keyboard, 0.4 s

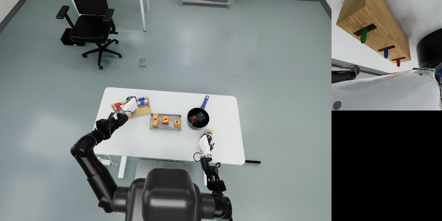R 331 1093 302, 50 74 45, -67 0 74, 81, tips -50 85 194, -51 195 179, -63 128 153, -84 130 144, -104 131 134. L -239 979 527, -27 83 49, 88 2 47, 30, tips 38 125 192, 44 182 195, 56 130 159, 76 134 150, 96 137 141. Camera 1147, 2 90 43, 100 -2 0

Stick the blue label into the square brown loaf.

R> x53 thumb -3 26 3 index -5 -18 8 L> x2
